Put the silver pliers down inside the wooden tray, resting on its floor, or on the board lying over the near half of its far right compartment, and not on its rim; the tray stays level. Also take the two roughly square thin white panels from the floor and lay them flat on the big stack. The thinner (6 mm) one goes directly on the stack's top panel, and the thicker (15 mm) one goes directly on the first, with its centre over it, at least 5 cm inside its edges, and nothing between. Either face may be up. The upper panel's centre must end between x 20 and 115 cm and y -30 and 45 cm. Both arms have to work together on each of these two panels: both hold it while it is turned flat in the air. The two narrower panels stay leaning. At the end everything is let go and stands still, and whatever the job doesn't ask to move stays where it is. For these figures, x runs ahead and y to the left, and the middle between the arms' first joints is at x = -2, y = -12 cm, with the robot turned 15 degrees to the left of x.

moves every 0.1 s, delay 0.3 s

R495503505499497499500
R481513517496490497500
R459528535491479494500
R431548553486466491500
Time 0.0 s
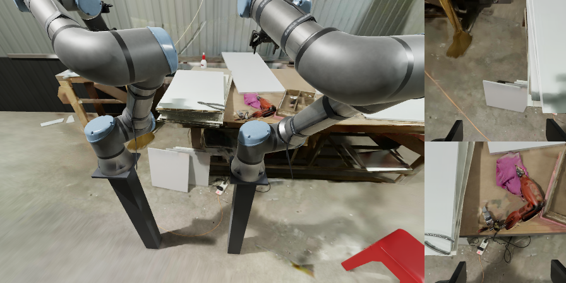C538 R560550485504588547600500492088 L376548496501588547600501496087

R404568565482454488500
R418559553485461490500
R401574553483454488500
R425556536487465492500
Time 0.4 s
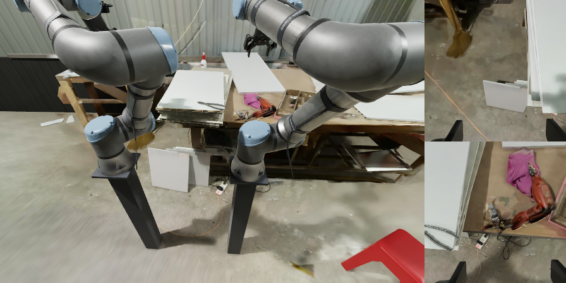C538 R550558494500592539599495512088 L376548496501588547600501496087

R407574535485458490500
R393590530482451490500
R411575522486460492500
R403586516484456492500
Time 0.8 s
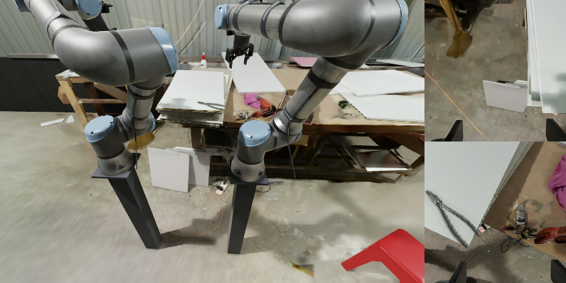C538 R529574506497597526588491546088 L376548496501588547600501496087

R405588507484457492500
R426570503488466494500
R432567499489469495500
R449552497491476496500
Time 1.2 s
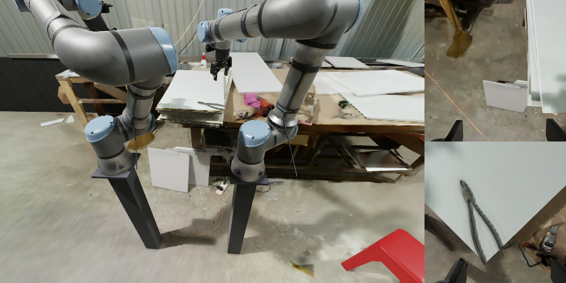C538 R508591512497599513569493572088 L376548496501588547600501496087

R464536497494483498500
R478523498496490499500
R487512499498494500500
R493506500
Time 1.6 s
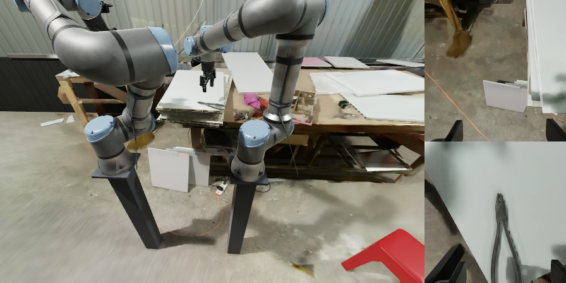C538 R491609512500600502545499589088 L376548496501588547600501496087

R496502500
R498501500
hold
hold
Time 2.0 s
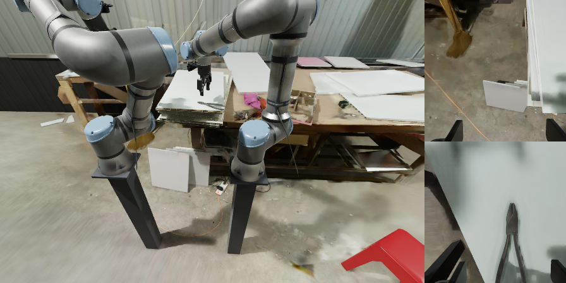C538 R488612512500600500540500591088 L376548496501588547600501496087

hold
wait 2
R500505502500501500461
R501511504500501500461
R501516506500501499461
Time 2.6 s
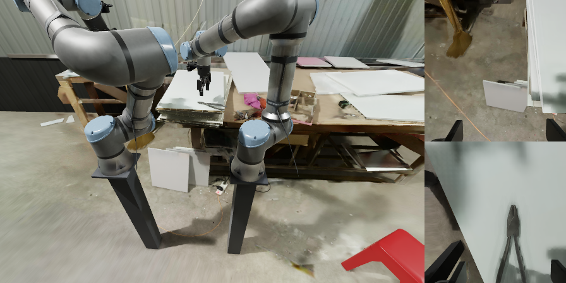C538 R487612512500600500540500592088 L376548496501588547600501496087

R502519506
R502520506500501499469
R502519506500501500485
R502518505
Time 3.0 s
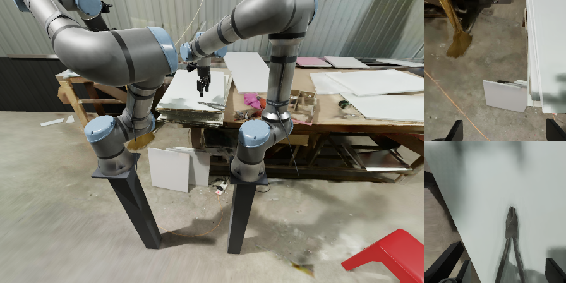C538 R487614513500600500540500592072 L376548496501588547600501496087

R502517505
R501515504
R501514504
R501513503
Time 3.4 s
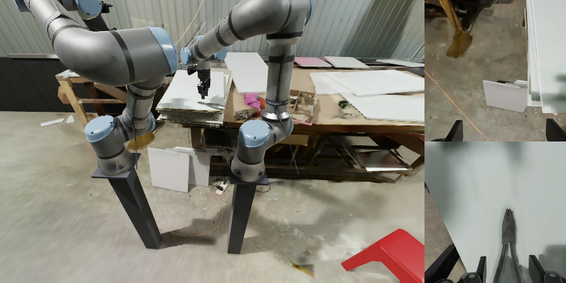C538 R487618514500600500541500591049 L376548496501588547600501496087

R501511503
R502510502
R502509501
R502509500
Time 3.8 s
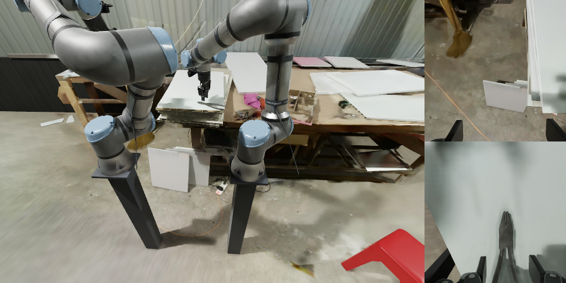C538 R487621515500600500541500591049 L376548496501588547600501496087

R501508499
R501508499
R501507499
R501506499
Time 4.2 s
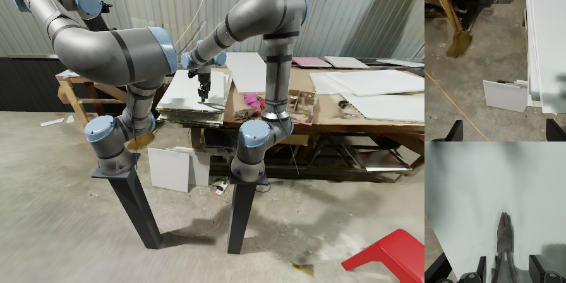C538 R488623516500600500541500591049 L376548496501588547600501496087

R501506499
R501506499
R501506500
R501505500
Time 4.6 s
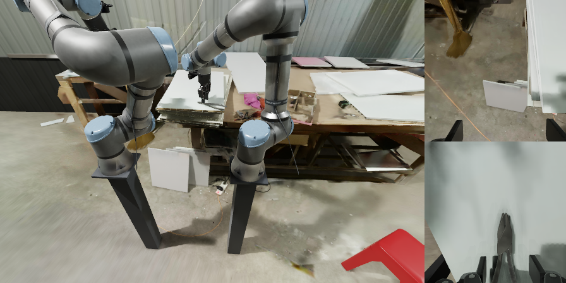C538 R488625516500600500541500591049 L376548496501588547600501496087

R501505500
R501505499
R501505499
R501506499
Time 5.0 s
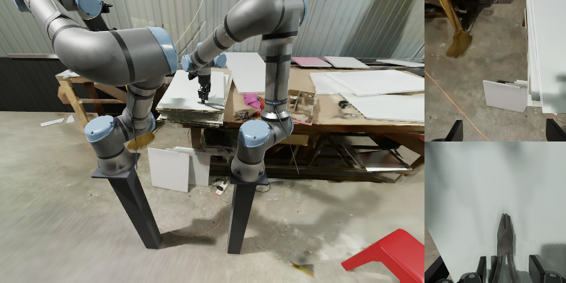C538 R487626516500600500541500591049 L376548496501588547600501496087

R501506499
R501505499
R501504499
R501502499
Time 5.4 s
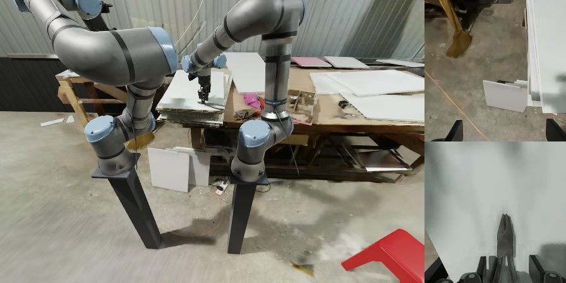C538 R488627516500600500541500591049 L376548496501588547600501496087

R501502499
hold
hold
hold
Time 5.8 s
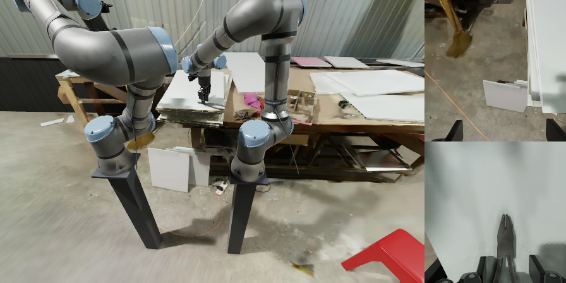C538 R488628516500600500541500591049 L376548496501588547600501496087

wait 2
R500500501
R500501501
R500502501
R500503500
R499504500
R500504500
R500504500
R500504500
R500504500
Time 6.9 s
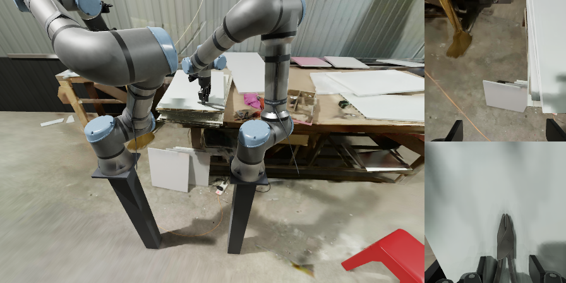C538 R488629516500600500541500591049 L376548496501588547600501496087

R500504500
R500504500
R500504500
R500505500
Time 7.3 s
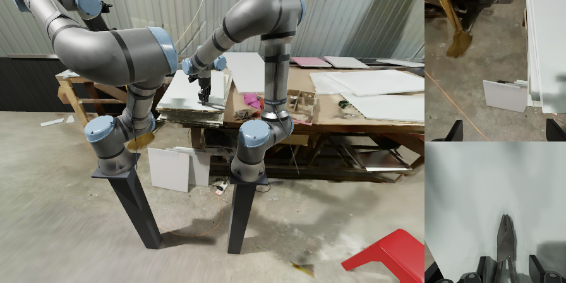C538 R488629516500600500541500591049 L376548496501588547600501496087

R500505499
R500500500
hold
R500499499
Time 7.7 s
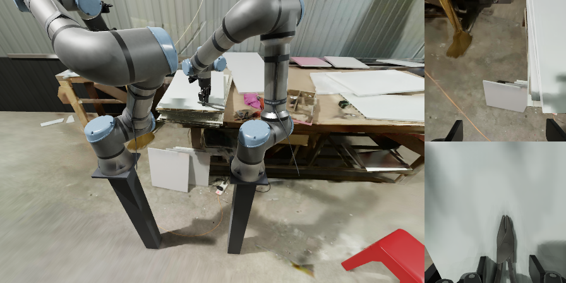C538 R488630516500600500541500591049 L376548496501588547600501496087

R500498499
R501497499
R500496499
R500495500
R500496500
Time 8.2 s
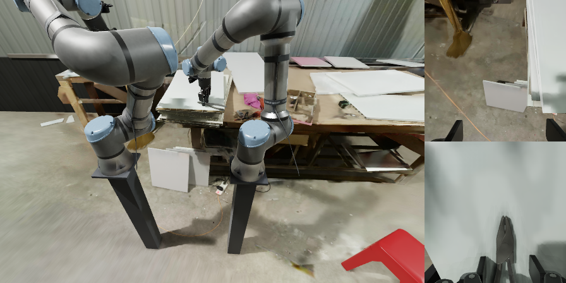C538 R488630516500600500541500591049 L376548496501588547600501496087

R499493501
R499490501
R499491501501500501460
R499492501501500501460
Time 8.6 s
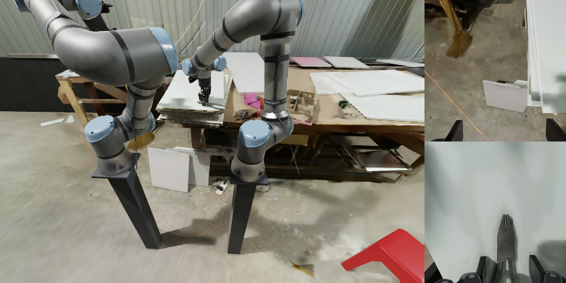C538 R488630516500600500541500591049 L376548496501588547600501496087

R499494500501500500460
R499496500
R500497500500500500460
R500498500500500500475
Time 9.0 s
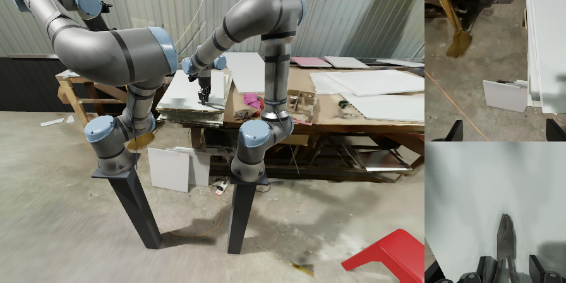C538 R488629516500600500541500591045 L376548496501588547600501496087

R500498501500500500480
R499499501500500500480
R500499501500500500480
R500500500
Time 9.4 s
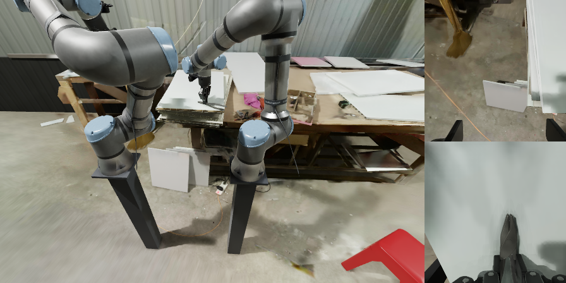C538 R488628516500600500541500591020 L376548496501588547600501496087

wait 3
R500492500
R500484500
R500466500
R500451500
R500439500
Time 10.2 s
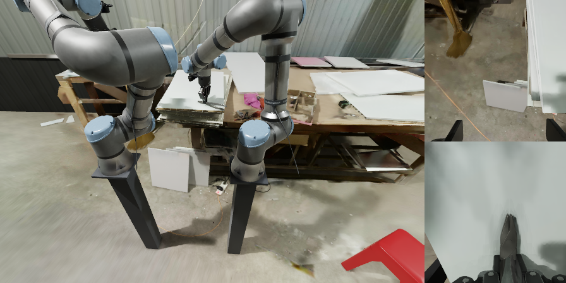C538 R488627516500600500541500591020 L376548496501588547600501496087

R500430500
R500444500
R500460500
R500477500
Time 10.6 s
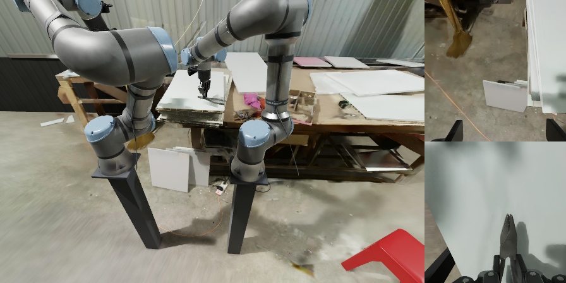C538 R488615516500600500541500591020 L376548496501588547600501496087

R500488500
R500495500
hold
R500503500
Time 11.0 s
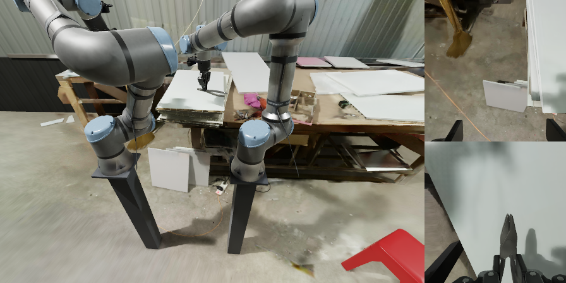C538 R488605516500600500541500591020 L376548496501588547600501496087

R500505500
R500505500
R500505500
R500504499
